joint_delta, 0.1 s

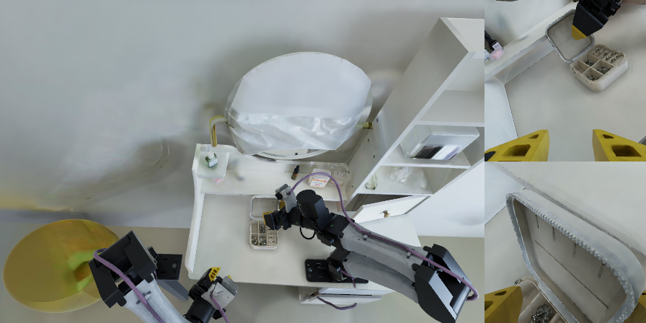R joints 44 50 14 1 -10 13, 177 -97 79, 44 68 -58, 67 -68 -29, 66. L joints -135 105 64 -90 -62 -114, -48 58 138, 84 -40 -35, -52 -79 -33, 31. Camera -191 19 896, 57 -1 -82, 2 -100 3

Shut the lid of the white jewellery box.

R432502542403359294494 L500500500500500500501
